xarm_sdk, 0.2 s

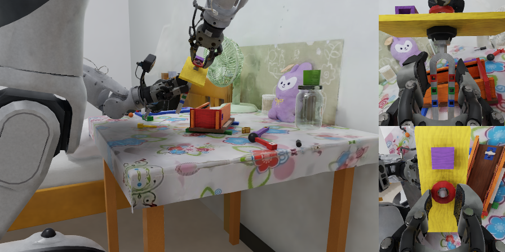R 391 14 218, 1 70 -71, 84 -40 -38, 33. L 367 61 143, 76 -59 27, -51 -80 -32, 39. Camera -22 -813 207, 41 89 -20, 91 -42 0
right.set_servo_cartesian([390.8, 14.3, 217.7, -152.1, -36.5, 47.2])
right.set_gripper_position(233)
left.set_servo_cartesian([367.3, 60.5, 143.2, -49.8, -65.4, -165.1])
left.set_gripper_position(272)

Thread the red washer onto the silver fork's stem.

right.set_servo_cartesian([390.0, 16.6, 214.0, -152.3, -36.6, 47.4])
right.set_gripper_position(155)
left.set_servo_cartesian([367.3, 60.4, 143.4, -49.7, -65.5, -165.3])
left.set_gripper_position(194)
